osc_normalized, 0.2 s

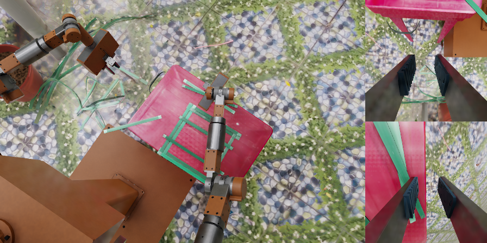R 654 -133 49, 41 0 -91, 91 -5 41, 28. L 478 288 114, 1 -34 -94, -100 0 -1, 27. Camera 241 -193 1164, 18 10 -98, 53 -85 2

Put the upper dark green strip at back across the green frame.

[0.037, 0.056, 0.023, -0.019, -0.039, 0.008, 0.37, 0.000, 0.000, 0.000, 0.000, 0.000, 0.000, 0.38]
